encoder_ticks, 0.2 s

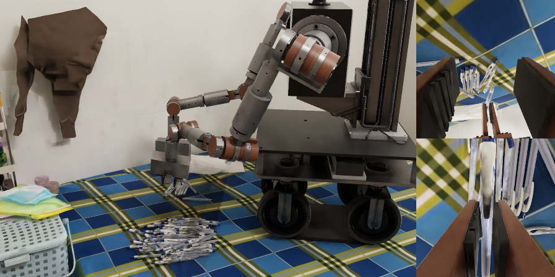R joints -63 101 102 -54 -14 77 101, 503 -187 94, 3 0 -100, -100 4 -3, 8. L joints -115 -100 141 -59 -19 54 -152, 481 -12 131, 17 -44 -88, 99 7 15, 38. Camera 79 1705 952, 13 -93 -34, -99 -14 0
1329,3194,3212,1431,1893,2926,3195,8,736,911,3657,1374,1831,2657,324,38

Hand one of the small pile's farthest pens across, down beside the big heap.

1352,3219,3134,1460,1898,2918,3253,0,739,911,3658,1372,1831,2656,325,38
